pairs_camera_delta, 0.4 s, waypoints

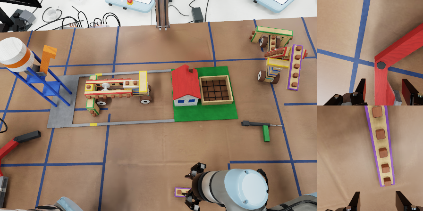R 96 272 692, -28 34 90, -24 88 -41, 51. L -647 198 770, 2 61 79, 98 -19 12, 54. Camera 828, -5 -41 -91

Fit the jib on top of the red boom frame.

R: position x=+11 y=+27 z=+6 rotation rx=+0.8 ry=-4.1 rz=-9.1 grip=+1 | L: position x=+0 y=+0 z=+0
